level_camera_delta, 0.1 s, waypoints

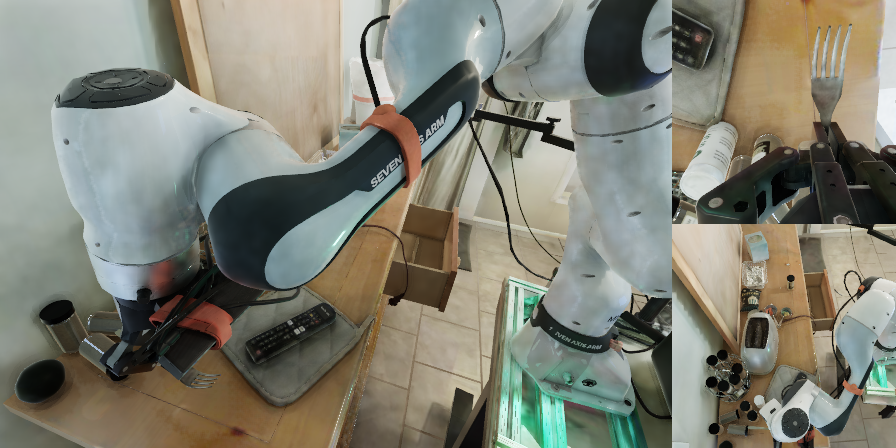R -197 386 259, -15 99 8, -44 0 -90, 7. Camera 795, 3 54 84, 100 -5 0

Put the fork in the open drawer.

R501496499499500499493
